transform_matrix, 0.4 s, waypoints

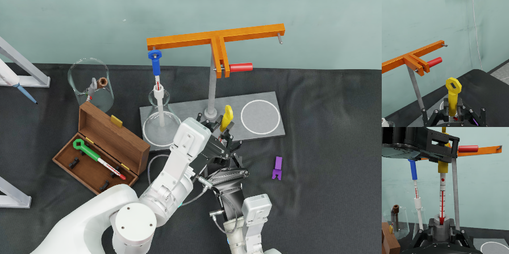R 524 -7 191, 92 33 19, 35 -93 -11, 24. L 525 -12 302, 84 -50 -20, -52 -85 -7, 14. Camera 106 15 1126, 45 3 -89, 7 -100 0
right matrix: -0.140 0.354 0.925 0.524 -0.165 -0.929 0.331 -0.007 0.976 -0.106 0.188 0.191; gripper: 0.024
left matrix: 0.137 -0.522 0.842 0.525 -0.165 -0.850 -0.500 -0.012 0.977 -0.070 -0.202 0.302; gripper: 0.014

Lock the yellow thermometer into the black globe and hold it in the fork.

right matrix: -0.140 0.353 0.925 0.524 -0.164 -0.930 0.330 -0.007 0.976 -0.106 0.188 0.191; gripper: 0.012
left matrix: 0.144 -0.522 0.841 0.524 -0.166 -0.850 -0.500 -0.007 0.976 -0.068 -0.209 0.249; gripper: 0.000
